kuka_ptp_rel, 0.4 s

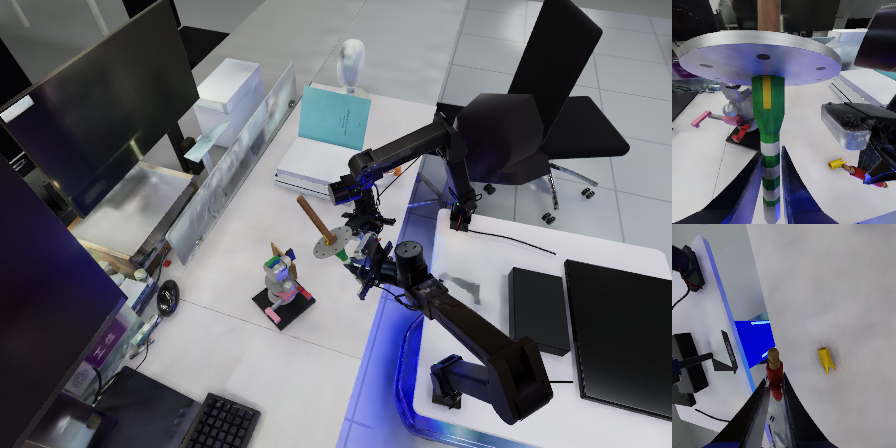R joints 36 113 100 -77 -28 -35, 263 -29 117, -30 36 -89, 87 -27 -41, 13. L joints -48 62 34 8 -33 -9, 300 112 196, 91 -22 -35, -24 -97 -2, 18. Camera 201 627 1023, 16 -60 -79, -97 -26 0

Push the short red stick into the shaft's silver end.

R: PTP_REL {A1 0.49, A2 0.23, A3 0.18, A4 0.39, A5 -1.55, A6 0.95}
R: GRIP(0.0)
L: PTP_REL {A1 -1.60, A2 6.01, A3 -5.93, A4 18.90, A5 -3.00, A6 -21.44}
L: GRIP(0.0)
